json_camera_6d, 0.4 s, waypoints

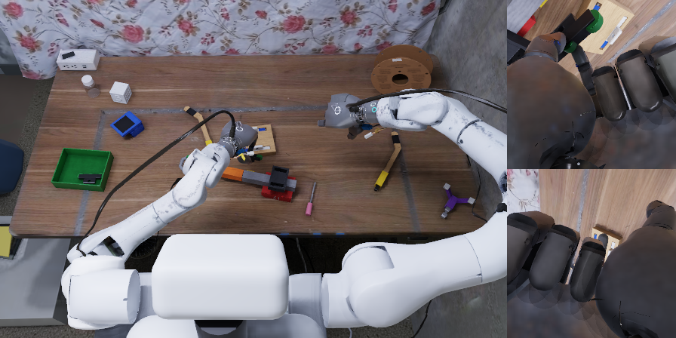R 243 -116 1214, 26 6 96, 83 50 -26, 58, tips -61 -129 237, -58 -198 237, -23 -145 131, -4 -146 130, 13 -153 123. L -12 -42 1300, 2 44 90, 9 -90 43, 11, tips -54 162 214, -57 182 214, -29 158 121, -10 158 117, 5 162 110. Camera 1252, 0 -50 -87
{"right": {"position": [0.243, -0.116, 1.214], "rotation": [0.495, -0.866, -0.078, 0.829, 0.497, -0.255], "gripper": 0.058, "thumb": [-0.061, -0.129, 0.237], "index": [-0.058, -0.198, 0.237], "middle": [-0.023, -0.145, 0.131], "ring": [-0.004, -0.146, 0.130], "little": [0.013, -0.153, 0.123]}, "left": {"position": [-0.012, -0.042, 1.300], "rotation": [-0.996, -0.076, 0.054, 0.092, -0.896, 0.434], "gripper": 0.011, "thumb": [-0.054, 0.162, 0.214], "index": [-0.057, 0.182, 0.214], "middle": [-0.029, 0.158, 0.121], "ring": [-0.010, 0.158, 0.117], "little": [0.005, 0.162, 0.110]}}

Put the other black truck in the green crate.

{"right": {"position": [0.243, -0.116, 1.214], "rotation": [0.493, -0.866, -0.078, 0.830, 0.496, -0.255], "gripper": 0.060, "thumb": [-0.060, -0.129, 0.237], "index": [-0.058, -0.198, 0.237], "middle": [-0.023, -0.145, 0.131], "ring": [-0.004, -0.146, 0.130], "little": [0.013, -0.153, 0.123]}, "left": {"position": [-0.172, -0.069, 1.297], "rotation": [-0.999, -0.043, 0.031, 0.052, -0.903, 0.427], "gripper": 0.000, "thumb": [-0.054, 0.162, 0.214], "index": [-0.057, 0.182, 0.214], "middle": [-0.029, 0.158, 0.121], "ring": [-0.010, 0.158, 0.117], "little": [0.005, 0.162, 0.110]}}
